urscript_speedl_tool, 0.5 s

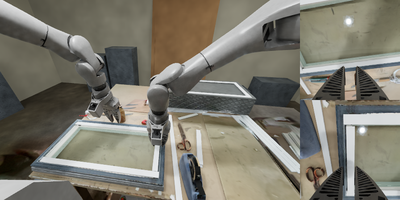R 36 500 413, 3 98 18, -99 1 14, 33. L -198 441 525, 7 97 25, -96 -1 28, 32. Base. Camera 573, -1 51 86, 100 1 0

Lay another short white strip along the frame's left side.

speedl(in_tool([-0.026, -0.046, -0.057, 0.00, 0.00, 0.02]), a=5) # right
rq_move(184) # right
speedl(in_tool([-0.016, -0.121, 0.004, 0.00, 0.00, 0.00]), a=5) # left
rq_move(184) # left
set_base([0.000, 0.000, 0.000])
